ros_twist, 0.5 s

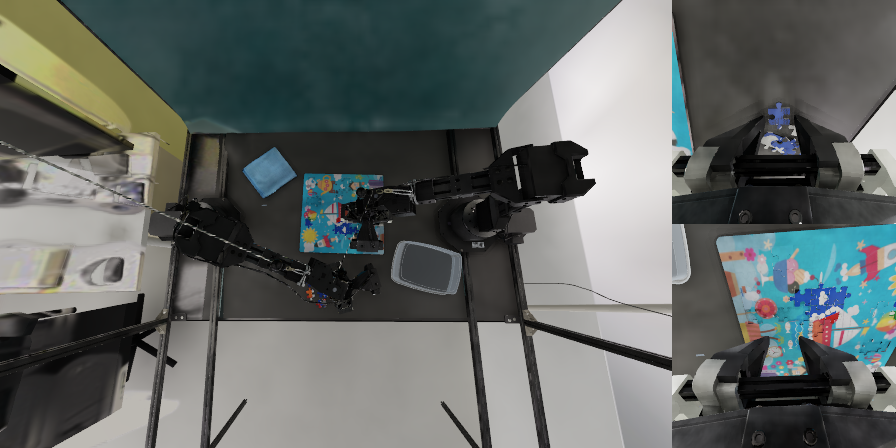R 6 -88 83, 0 -2 -100, 5 100 -2, 34. L -212 -3 12, -1 1 -100, -97 -26 0, 35. Camera -156 -10 807, 20 2 -98, 0 -100 -2

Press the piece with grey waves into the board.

right_twist: {linear: {x: -0.123, y: -0.112, z: 0.024}, angular: {x: -0.01, y: 0.00, z: 0.25}}
right_gripper: {position: 0.035}
left_twist: {linear: {x: 0.002, y: -0.002, z: 0.024}, angular: {x: -0.03, y: 0.00, z: -0.01}}
left_gripper: {position: 0.017}
